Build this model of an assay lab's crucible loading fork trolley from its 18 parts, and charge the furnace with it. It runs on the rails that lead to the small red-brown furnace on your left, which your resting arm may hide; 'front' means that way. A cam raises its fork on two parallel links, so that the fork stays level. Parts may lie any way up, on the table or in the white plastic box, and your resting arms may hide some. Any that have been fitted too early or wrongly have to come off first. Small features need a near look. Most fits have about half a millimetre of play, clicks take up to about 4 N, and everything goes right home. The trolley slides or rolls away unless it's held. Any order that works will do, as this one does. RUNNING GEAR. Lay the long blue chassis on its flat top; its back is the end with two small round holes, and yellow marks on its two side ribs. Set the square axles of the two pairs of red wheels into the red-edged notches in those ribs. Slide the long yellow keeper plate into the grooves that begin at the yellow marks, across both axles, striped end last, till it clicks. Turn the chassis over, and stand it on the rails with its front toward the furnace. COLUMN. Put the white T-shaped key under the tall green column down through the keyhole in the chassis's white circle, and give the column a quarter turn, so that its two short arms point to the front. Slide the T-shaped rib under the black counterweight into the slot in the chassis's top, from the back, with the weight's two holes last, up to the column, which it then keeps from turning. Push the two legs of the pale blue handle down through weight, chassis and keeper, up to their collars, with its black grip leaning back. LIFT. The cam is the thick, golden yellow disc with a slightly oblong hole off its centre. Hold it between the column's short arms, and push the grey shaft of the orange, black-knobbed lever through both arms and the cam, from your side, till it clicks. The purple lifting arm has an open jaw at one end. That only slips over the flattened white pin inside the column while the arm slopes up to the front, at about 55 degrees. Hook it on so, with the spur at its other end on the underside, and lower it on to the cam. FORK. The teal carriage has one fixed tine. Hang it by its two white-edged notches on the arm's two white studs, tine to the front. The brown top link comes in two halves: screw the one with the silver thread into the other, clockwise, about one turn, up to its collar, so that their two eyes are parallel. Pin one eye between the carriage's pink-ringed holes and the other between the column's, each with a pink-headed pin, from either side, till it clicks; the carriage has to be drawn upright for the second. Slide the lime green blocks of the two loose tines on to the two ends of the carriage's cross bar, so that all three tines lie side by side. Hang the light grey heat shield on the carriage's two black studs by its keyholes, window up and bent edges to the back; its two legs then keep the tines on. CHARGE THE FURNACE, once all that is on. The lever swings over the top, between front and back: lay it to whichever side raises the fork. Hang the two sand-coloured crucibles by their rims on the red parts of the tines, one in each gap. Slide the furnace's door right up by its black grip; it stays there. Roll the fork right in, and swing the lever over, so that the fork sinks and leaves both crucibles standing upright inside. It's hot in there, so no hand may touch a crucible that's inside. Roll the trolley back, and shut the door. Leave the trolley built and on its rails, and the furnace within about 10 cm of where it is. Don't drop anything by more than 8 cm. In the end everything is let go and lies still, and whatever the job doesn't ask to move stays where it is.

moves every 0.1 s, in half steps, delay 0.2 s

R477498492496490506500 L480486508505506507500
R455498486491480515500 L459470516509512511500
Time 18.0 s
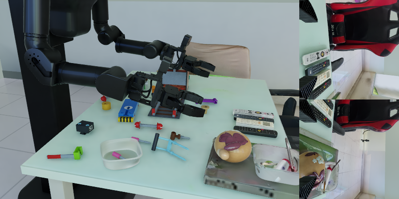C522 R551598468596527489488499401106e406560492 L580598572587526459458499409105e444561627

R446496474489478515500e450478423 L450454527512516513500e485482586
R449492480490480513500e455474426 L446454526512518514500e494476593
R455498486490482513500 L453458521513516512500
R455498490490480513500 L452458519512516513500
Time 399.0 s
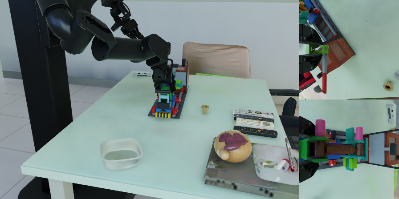C522 R519613557516572568598499478042e445536466 L492583639556582487565466568019e445454683

L481524415486520508490e582534495
L475522406482518509490e576544495
L470520404480514510490e567550495
L470516404478510509490e557556496
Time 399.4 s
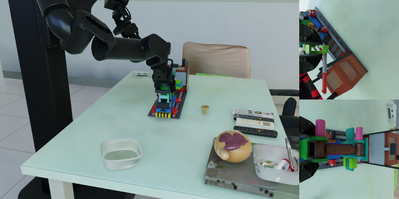C522 R519613557516572568598499478042e445536466 L488587622549582471576476561019e461460682

L465512404476508510490e547562498
L465506408476502510490e536564498
L467502414473498509490e526568500
L470498420473494509490e514568503
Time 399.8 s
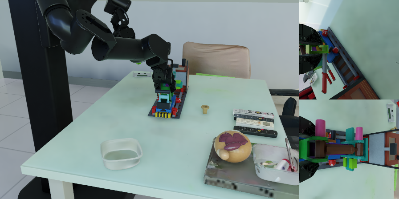C522 R519613557516572568598499478042e445536466 L482589603542579455580491560019e471472682

L476496430478490509490e504566505
L481492437478488509490e496560506
L487490447478484509490e488556507
L496492463481480507490e478552509
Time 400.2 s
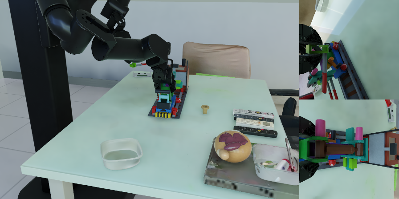C522 R519613557516572568598499478042e445536466 L477588587541572445576507565019e472485683

L503492475485478506490e472544511
L507494486488476507490e466536512
L513496499490474506490e462530513
L515498511493474503490e460522512
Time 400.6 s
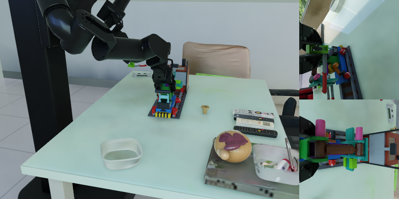C522 R519613557516572568598499478042e445536466 L477586582546568443564519575018e467494685

L518502523495474504490e460514512
L519502531497474503490e475504508
L521504541501476502490e477498507
L518508549504478500490e465492510
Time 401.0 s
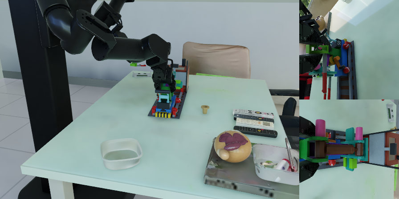C522 R519613557516572568598499478042e445536466 L480586585554567449550523584018e459497687

L524506559506476500490e451486513
L526506569508474499490e438478517
L528504579510474498490e427472521
L527504588512474497490e418464522
